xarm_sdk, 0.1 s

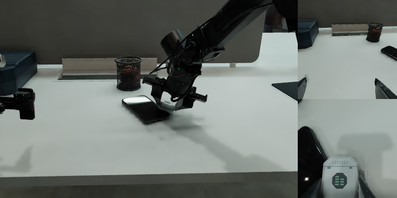R 441 -50 27, 56 23 -79, -4 -95 -31, 44. L 245 285 134, 98 -9 -15, -9 -100 1, 87. Camera -333 -13 379, 92 2 -40, 2 -100 0
right.set_servo_cartesian([440.6, -50.0, 27.5, -158.7, -31.8, -14.2])
right.set_gripper_position(428)
left.set_servo_cartesian([244.8, 284.8, 134.0, 175.5, -81.4, -0.9])
left.set_gripper_position(842)

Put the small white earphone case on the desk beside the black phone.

right.set_servo_cartesian([440.2, -50.1, 44.9, -158.8, -31.7, -14.2])
right.set_gripper_position(0)
left.set_servo_cartesian([244.8, 284.7, 134.1, 175.5, -81.5, -1.0])
